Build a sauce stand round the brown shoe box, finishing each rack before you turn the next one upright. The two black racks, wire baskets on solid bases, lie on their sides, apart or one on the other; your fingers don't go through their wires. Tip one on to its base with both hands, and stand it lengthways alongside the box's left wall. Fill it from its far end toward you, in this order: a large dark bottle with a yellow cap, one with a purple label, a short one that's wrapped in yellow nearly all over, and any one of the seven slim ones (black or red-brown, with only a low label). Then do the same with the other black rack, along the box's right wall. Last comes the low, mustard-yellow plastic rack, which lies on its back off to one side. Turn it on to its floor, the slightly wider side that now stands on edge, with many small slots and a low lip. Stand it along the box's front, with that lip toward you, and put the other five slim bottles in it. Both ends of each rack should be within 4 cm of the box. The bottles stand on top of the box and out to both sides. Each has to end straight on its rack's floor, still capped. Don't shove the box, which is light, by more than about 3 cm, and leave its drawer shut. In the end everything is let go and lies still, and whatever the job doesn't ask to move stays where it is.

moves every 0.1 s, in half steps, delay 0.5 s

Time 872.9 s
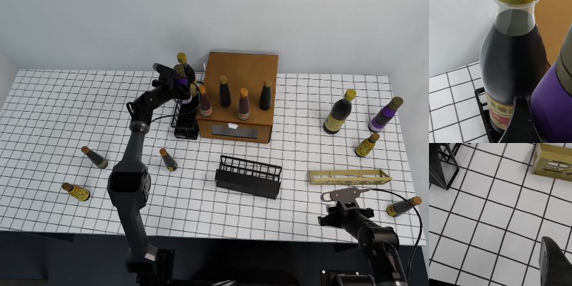C564 R563715295489586549599503517024 L449702410537553576589505454046

hold
hold
L500520500
L502542502
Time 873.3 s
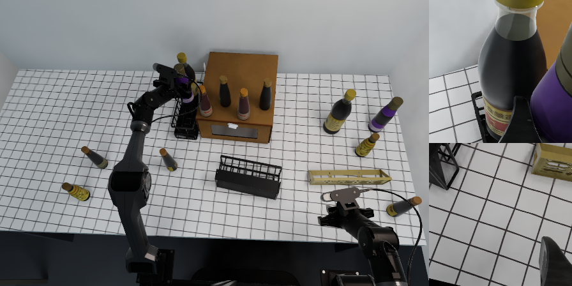C564 R563715295489586549599503517024 L449702411537552577590502456046

L504558504
L504560504
L504554504
L504534502
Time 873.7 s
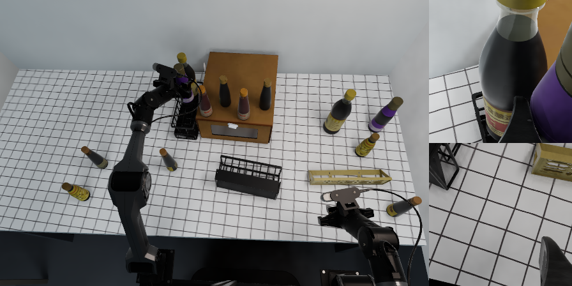C564 R563715295489586549599503517024 L449702411537551577590501456046

L504526502
L504522500
L504524500
L506526499
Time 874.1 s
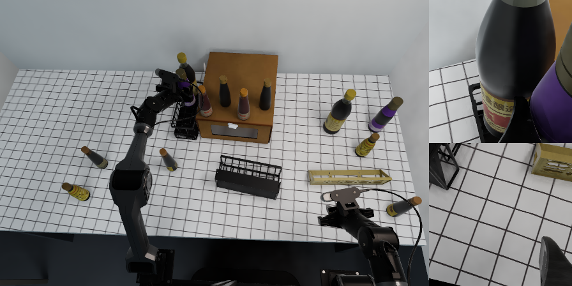C564 R563715295489586549599503517024 L450710412537551578590501457046

L506528499
L508526499
L508526497
L506520497
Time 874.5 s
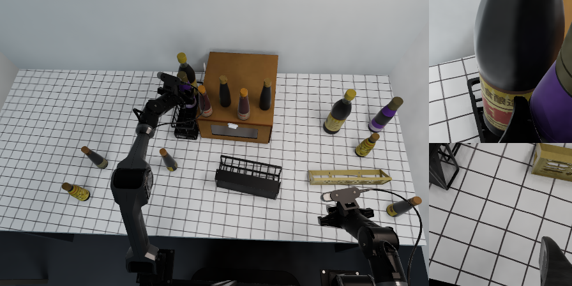C564 R563715295489586549599503517024 L450713412537550578590501457046

L506514495
L506510495
L506508495
L506506495
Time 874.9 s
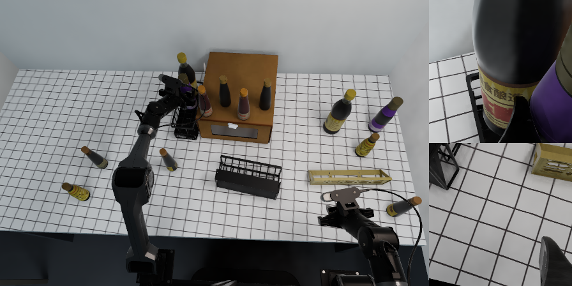C564 R563715295489586549599503517024 L450717413536550579591501457046

L506506495
L506506495
L504506496
L504506496
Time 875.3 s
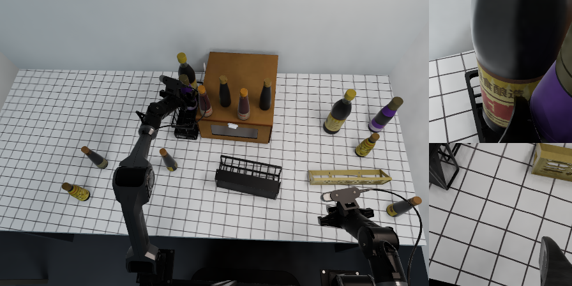C564 R563715295489586549599503517024 L450718413536550579591501458046

L504504496
hold
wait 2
L500500500500500500525
L500502500500500500525
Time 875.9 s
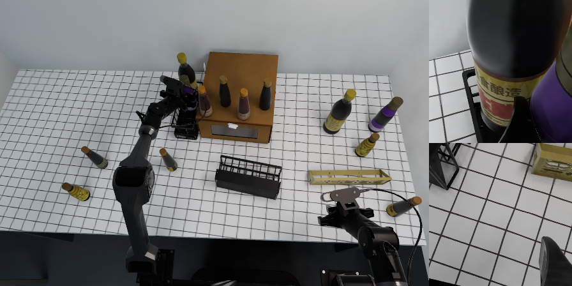C564 R563715295489586549599503517024 L451718413537551578590502456046

L502500500500500500521
L500512498
L500520498
L500520498
L500520498
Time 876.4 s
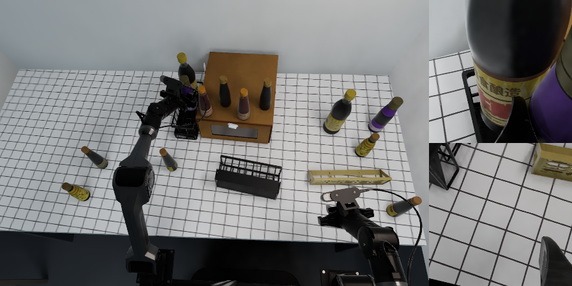C564 R563715295489586549599503517024 L451717413537550578590502456057

L490506479
L480492460
L470474443
L463452438
L455452434498494496500
L449460433493490495500
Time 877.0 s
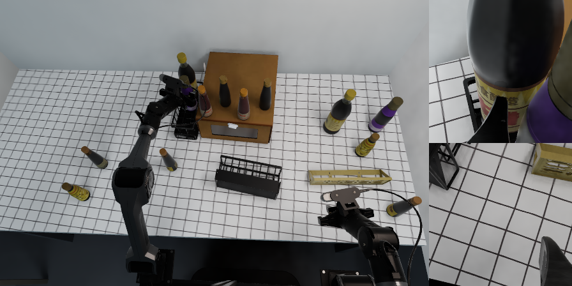C564 R563715295489586549599503517024 L451716412537549579590502456069

L445472434487482491500
L441480434483478492500
L437486434481474492500
L435488435481472492500
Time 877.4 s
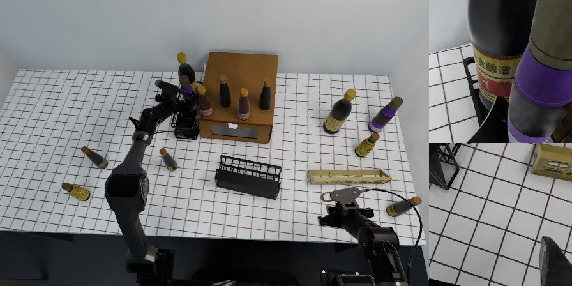C564 R563715295489586549599503517024 L447713404536551578590502457069

L433492435481470494500
L433492435483466494500
L431494435483464496500
L429494435486464498500
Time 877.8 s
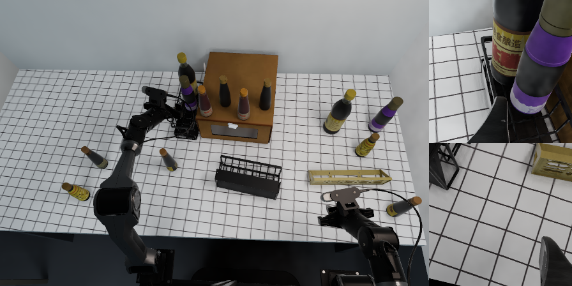C564 R563715295489586549599503517024 L439708393531554578594496466069

L427494435486462500500
L427496435488462501500
L427496435490462501500
L427498435490462503500
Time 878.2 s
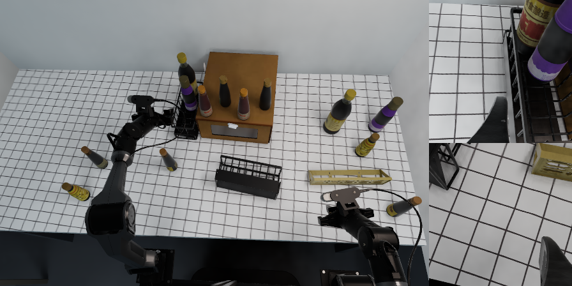C564 R563715295489586549599503517024 L429706383520561577598489483069

L427498435490460505500
L426498433492460505500
L424500434493460507500
L424502434493458507500
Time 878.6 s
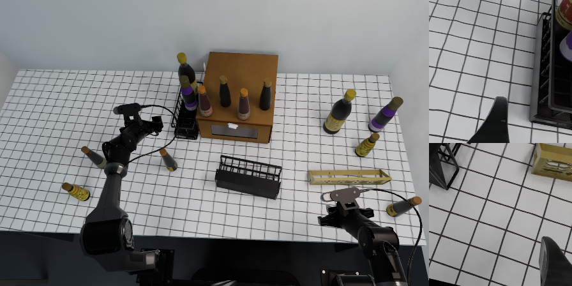C564 R563715295489586549599503517024 L419705373505566575599488504069

L426504433493458509500
L424506434493458509500
L424506434495456509500
L424506434495456509500
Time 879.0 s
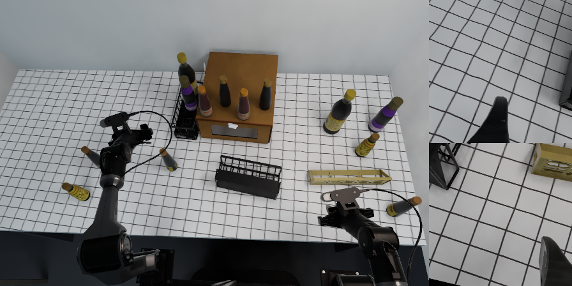C564 R563715295489586549599503517024 L408704363489569571596490525069

L424508434495454509500
L422508434495452509500
L422508434495450509500
L422508432497450508500
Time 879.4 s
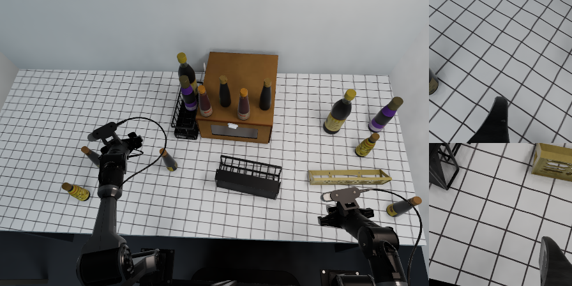C564 R563715295489586549599503517024 L398705353471571564589495546069

L424508432497448508500
L424510434499448510500
L425510436501448510500
L427512435501448510500
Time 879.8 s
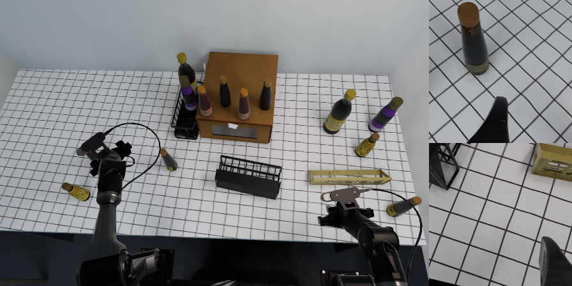C564 R563715295489586549599503517024 L387706343454572553575499566069

L430514443501450510500
L436516451501456510500
L445514458499464508500
L463510470499476506500
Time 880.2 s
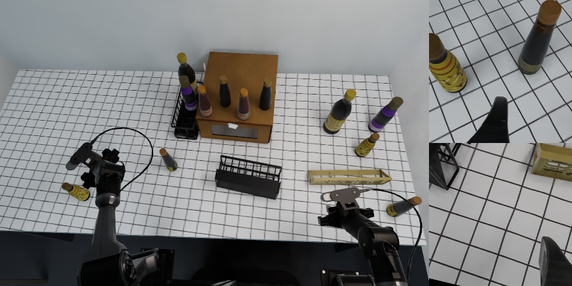C564 R563715295489586549599503517024 L376708334439570537554502584069

L467510477499484506500
L468512483499488506500
L468514485498488504500
L473512491498490504500
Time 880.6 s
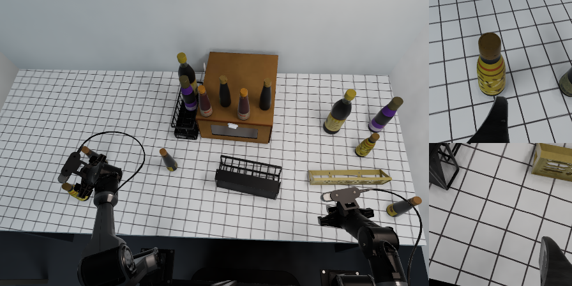C564 R563715295489586549599503517024 L366710326430567523532501595069

L475510493498492504500
L475510493498494504500
L475508495498494504500
L477508494498494504500
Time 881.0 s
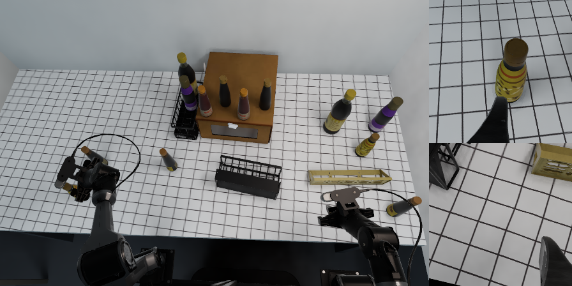C564 R563715295489586549599503517024 L362712323427566516522501597069

L483506496
L488502497
L492500497
L492500497
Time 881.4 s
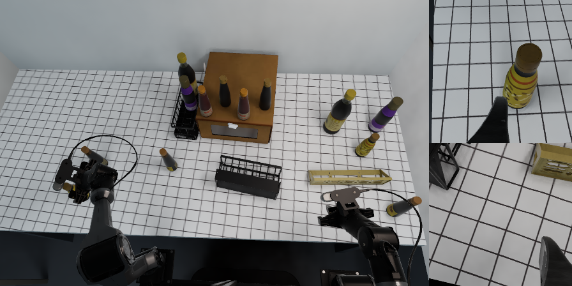C564 R563715295489586549599503517024 L359713322426566513518501598069

L492500497
L494502499
L496502498
hold
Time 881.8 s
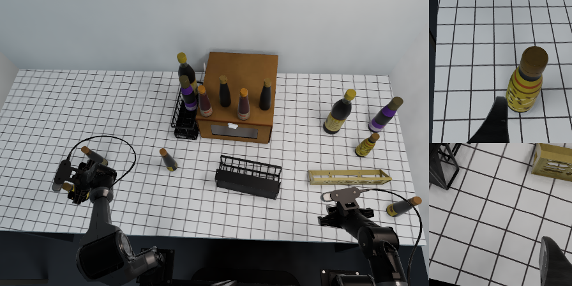C564 R563715295489586549599503517024 L357714322425565511516501599069

hold
hold
hold
L482516504
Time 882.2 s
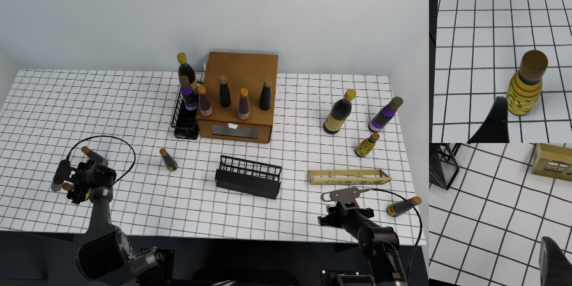C564 R563715295489586549599503517024 L357714322424564511516501599069

L462530506
L451542509
L451540511
L459534510
L472520505
L479514506
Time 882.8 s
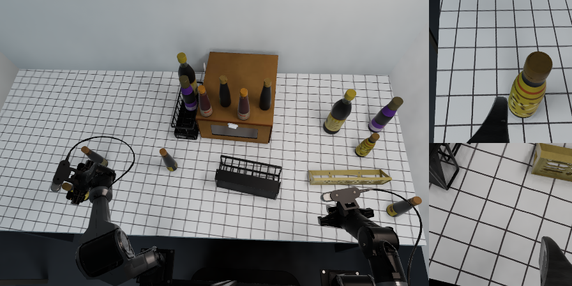C564 R563715295489586549599503517024 L355716322424564510515502599069

L481510506
L479512506
L481508506
L483504508
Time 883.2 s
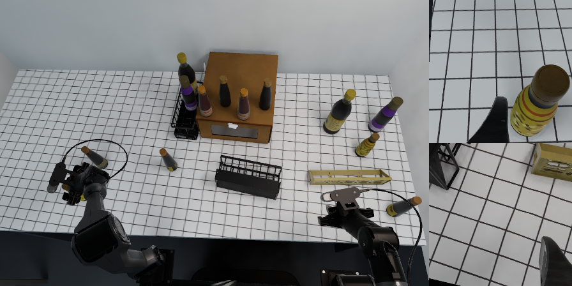C564 R563715295489586549599503517024 L347723323425565511516502599069

L483502508
L483502508
L483502508
L487496507
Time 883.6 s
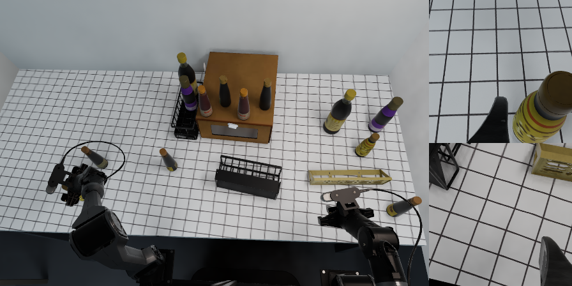C564 R563715295489586549599503517024 L344726323425565510516503599069

L491494507
L495490507
L495490507
L497490506
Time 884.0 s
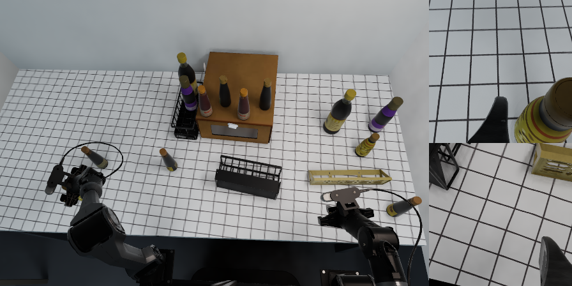C564 R563715295489586549599503517024 L342728323425565510516503599069

L497490506
L496494504
L498496502
hold
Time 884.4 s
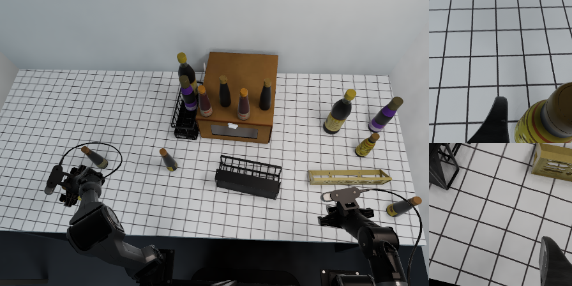C564 R563715295489586549599503517024 L341729324425565511516503599069

hold
hold
L500500500500500500460
L500500498500500500460
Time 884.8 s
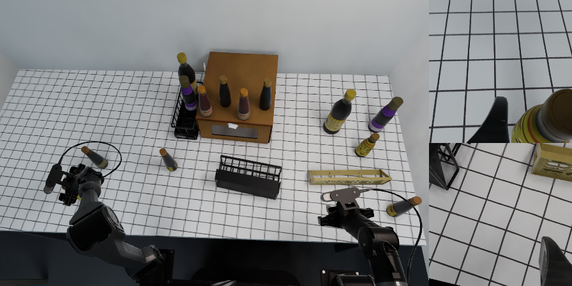C564 R563715295489586549599503517024 L341728324425565511516502599069

L500500498500500500460
L500500500500500500463
L500500500500500500475
L500500500500500500476
L500500500500500500476
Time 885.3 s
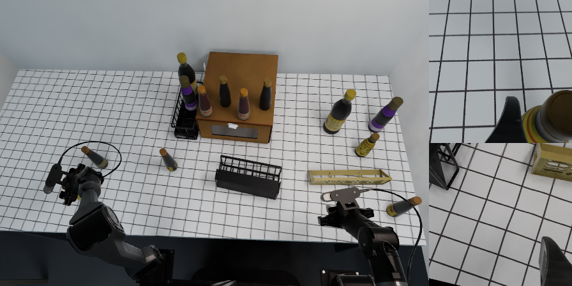C564 R563715295489586549599503517024 L341728324425565511516502599046

L504476504500502502490
L509452507502506502490
L527442523500516500490
L542436538500524502490
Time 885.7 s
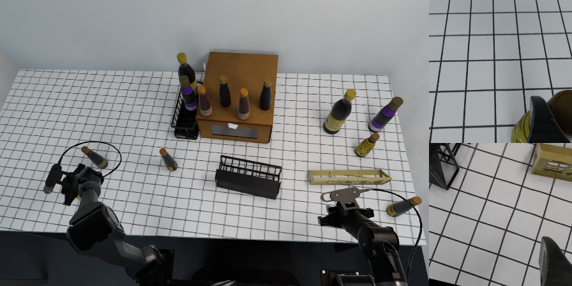C564 R563715295489586549599503517024 L341728324425565511516502599025

L558444550500532502490
L562452556500534502490
L565456557500536502490
L567458561502538500490
L569460561504538502490
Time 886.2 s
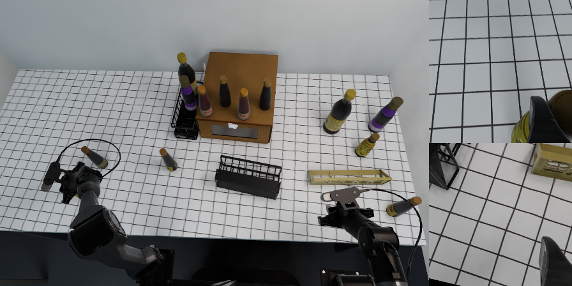C564 R563715295489586549599503517024 L343723326425565515521502598025

L571462563504538502490
L573462563506538501490
L575462562506538501490
L575460562506538501490
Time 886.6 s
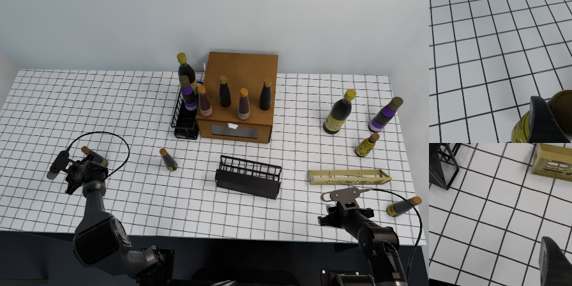C564 R563715295489586549599503517024 L352717334429565526537504593025

L575460562506538501490
L577460562508538501490
L577460562508538501490
L579458562508536501490
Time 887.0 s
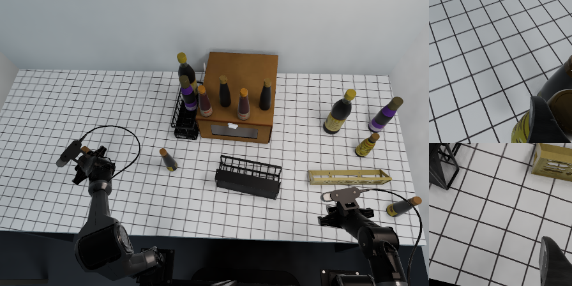C564 R563715295489586549599503517024 L363714342435566539554504584025

L579458562508536501490
L579458562508536501490
L579462562508536501490
L579466564506534499490
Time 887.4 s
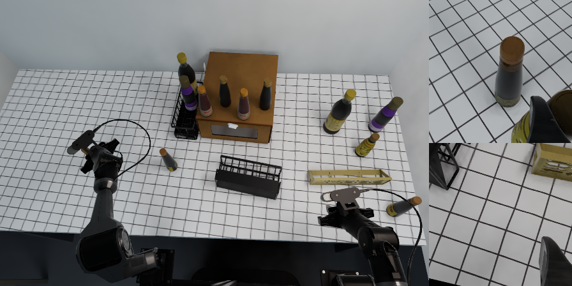C564 R563715295489586549599503517024 L374711350444566550569504572025

L579466564506534499490
L579466564506534499490
L579466562504532500490
L579468562504532500490
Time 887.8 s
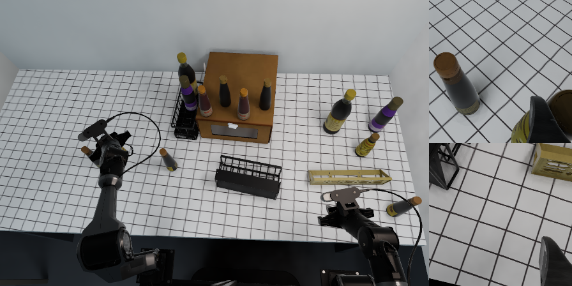C564 R563715295489586549599503517024 L386706359454565560581503559025

L579468560504532500490
L579470558504532500490
L579470558502532500490
L579470558502534498490
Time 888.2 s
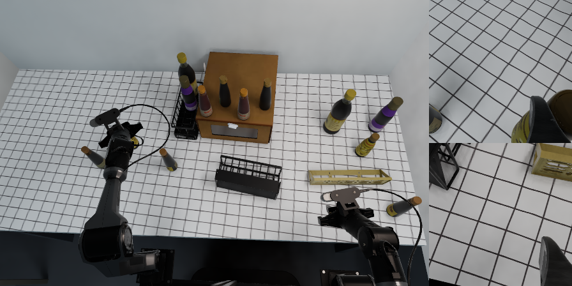C564 R563715295489586549599503517024 L397703368465565567590502544025

L581470558502534498490
L582472556504536498490
L584472555504536500490
L584474553506538499490
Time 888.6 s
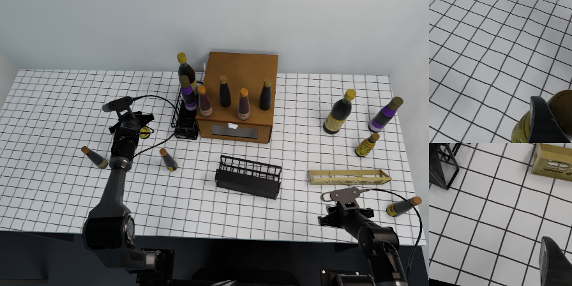C564 R563715295489586549599503517024 L409700377476566572596502529025

L584476551506538499490
L562478536506528499490
L558480530506526499490
L553480526508524497490
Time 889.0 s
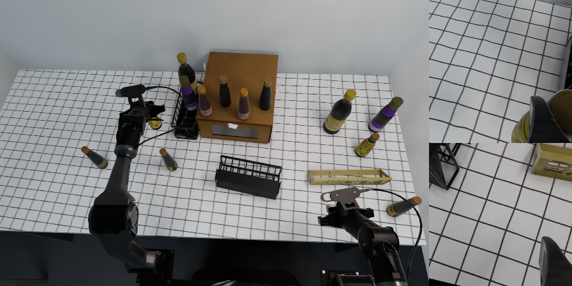C564 R563715295489586549599503517024 L420698386490568573599502512025

L553478528508526497490
L545478523508520497490
L538482520508518499490
L532484517510514499490
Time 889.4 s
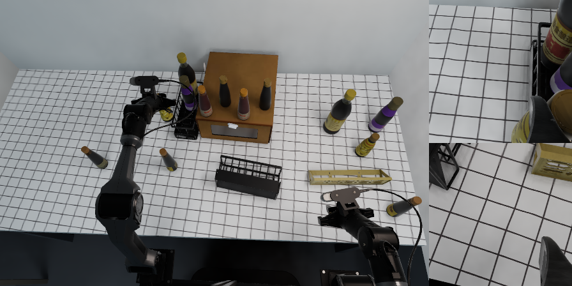C564 R563715295489586549599503517024 L431698393503568573600502494025

L530486515510512499490
L528486513510512497490
L528482515510510497490
L526478517512510497490
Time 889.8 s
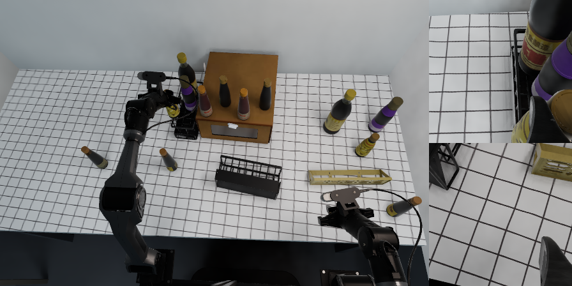C564 R563715295489586549599503517024 L437698396512568572598502483025

L526478517512510497490
L522476514512508497490
L517474510512506497490
L513472509512502497490
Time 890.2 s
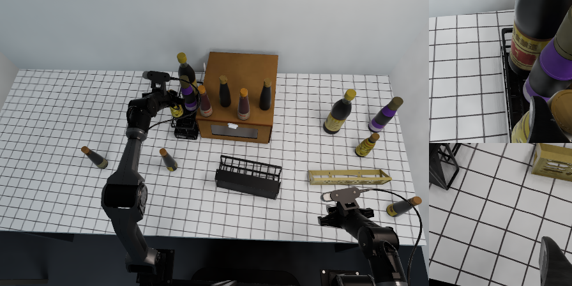C564 R563715295489586549599503517024 L440701397516569571597502476025

L509470509510502497490
L509472509510500497490
L509472507510500497490
L509478505508500497490
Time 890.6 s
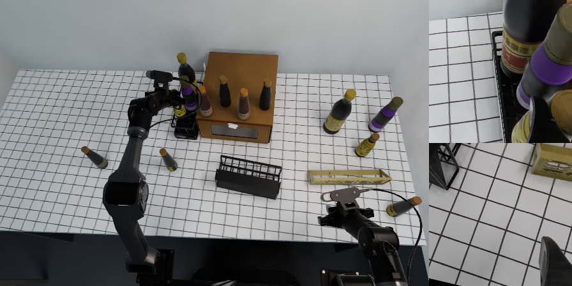C564 R563715295489586549599503517024 L442702398519569570596501472025

L506482503506500499490
L502486502
L500488500
L498492500
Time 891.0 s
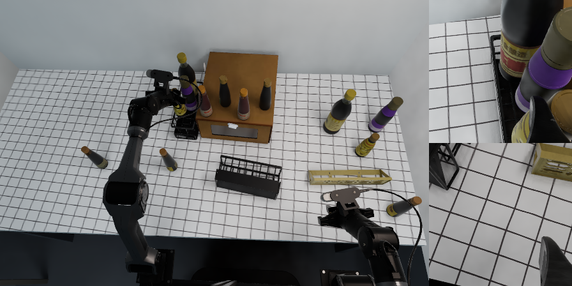C564 R563715295489586549599503517024 L442701399520567571596502472025

L498496500
hold
hold
hold
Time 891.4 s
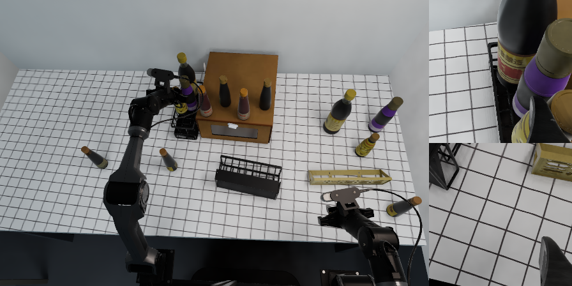C564 R563715295489586549599503517024 L444700400521566573596501472025

L498522500
L498542502
L498560502
L500566502
L500562502
L502546502
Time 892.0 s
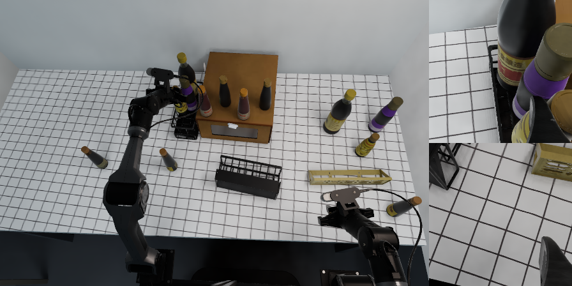C564 R563715295489586549599503517024 L444699400521565573596502472025

L500544502
L500542502
L500542502
L498542502
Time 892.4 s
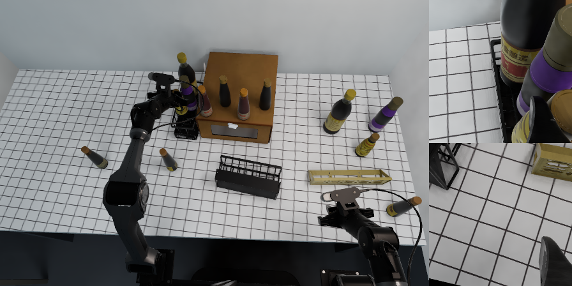C564 R563715295489586549599503517024 L443705400520564574596503472025

L498542500
L498540500
L498540500
L498534500
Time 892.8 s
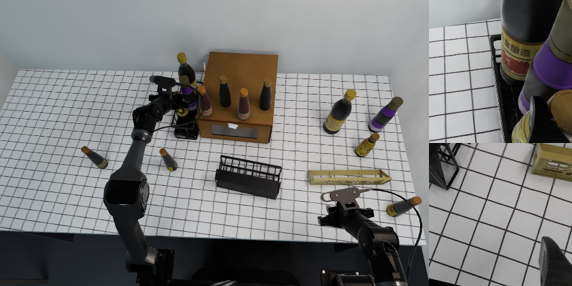C564 R563715295489586549599503517024 L443708401520563575596503472025

L500530498
L500526498
L500524498
L498524496
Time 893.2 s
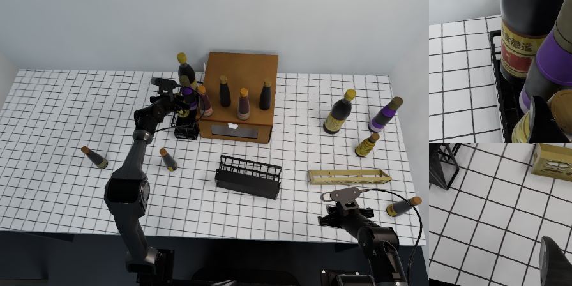C564 R563715295489586549599503517024 L443711401520563575596503471025

L498524496
L500520498
L500512498
L500506498
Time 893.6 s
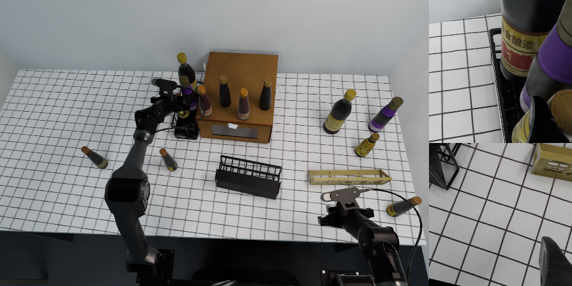C564 R563715295489586549599503517024 L443713402520563575596503471025

hold
hold
hold
hold
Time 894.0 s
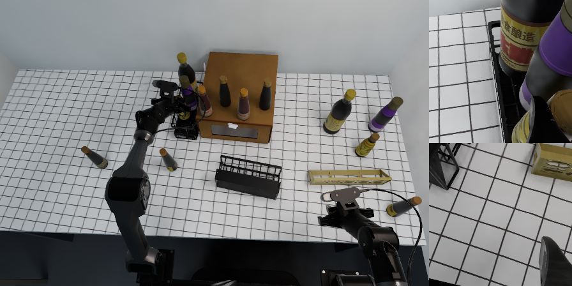C564 R563715295489586549599503517024 L443715401521565573596502471025

L500502498500500500540
L500502498500500500540
L500502498500500500538
L500500500500502500518
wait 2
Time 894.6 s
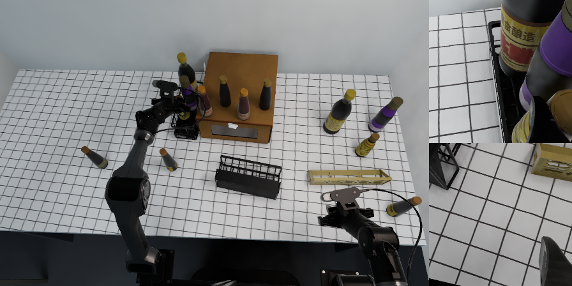C564 R563715295489586549599503517024 L443715401521564574596502471028

hold
hold
L494484483
L490470465
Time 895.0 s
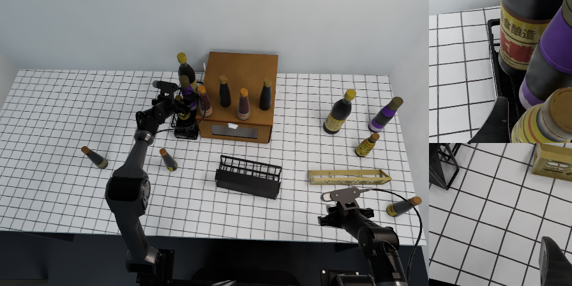C564 R563715295489586549599503517024 L443716401521565573596502471068

L486460445498500500500
L485458435496498500500
L484468427494498501500
L481480422490496501500
